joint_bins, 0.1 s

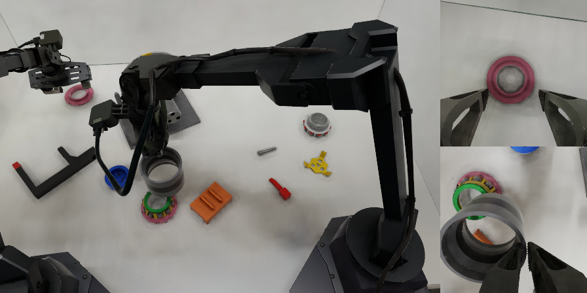R joints 52 28 -2 -1 64 -34, 284 75 150, 1 1 -100, 100 -6 1, 4. L joints 4 42 -8 0 28 -2, 590 325 62, 45 4 -89, 6 -100 -1, 67. Camera -119 -3 715, 56 -8 -83, -15 -99 -1

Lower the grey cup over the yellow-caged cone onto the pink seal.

131 128 129 127 127 135 0 128 128 128 128 128 128 253
